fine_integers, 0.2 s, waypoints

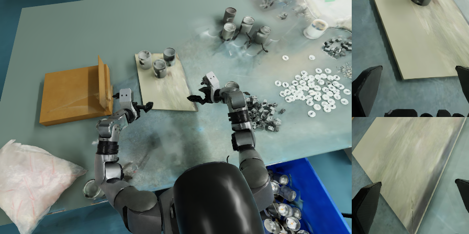R 409 -107 61, 53 62 -58, 52 -78 -35, 81. L 405 123 62, 65 -48 -59, -37 -88 31, 81. Camera 30 54 712, 40 -8 -91, -20 -98 0
40886,-10695,6059,-23347,-4947,-9811,8140,40548,12257,6167,24386,-2918,10919,8140

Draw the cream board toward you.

42605,-9879,6249,-23247,-4923,-10163,8140,42188,11590,5929,24330,-3049,10930,8140
